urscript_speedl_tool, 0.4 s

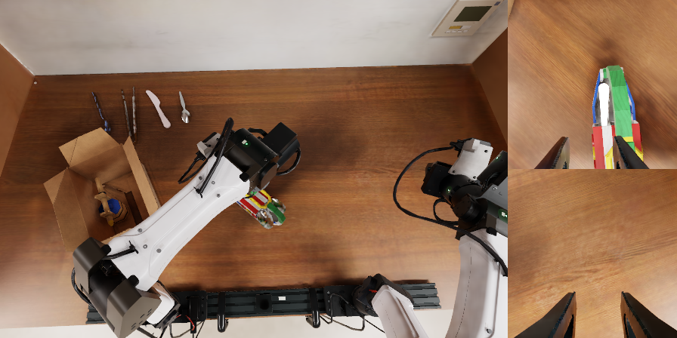R 426 587 228, 20 71 67, 96 1 -29, 30. L -58 593 211, -31 91 29, 70 2 71, 28. Camera 793, 0 93 36, 100 0 0

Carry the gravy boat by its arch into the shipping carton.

speedl(in_tool([0.000, 0.000, 0.000, 0.00, 0.00, 0.00]), a=5) # right
rq_move(173) # right
speedl(in_tool([-0.056, 0.041, 0.010, 0.04, -0.03, -0.07]), a=5) # left
rq_move(174) # left
